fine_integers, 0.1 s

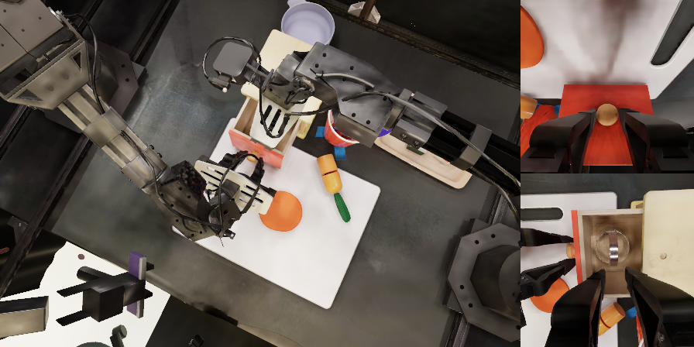R 63 66 146, 0 24 -97, 100 -1 0, 19. L -1 73 57, 67 0 -74, 0 100 0, 24. Camera -137 -9 707, 18 8 -98, 43 -90 0
6286,6585,14647,-20970,-20849,-2622,1909,-64,7323,5662,-19,24034,25,2357

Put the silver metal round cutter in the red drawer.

6051,5433,16514,-21393,-20275,-2989,5760,-58,7327,5663,-15,24013,33,0
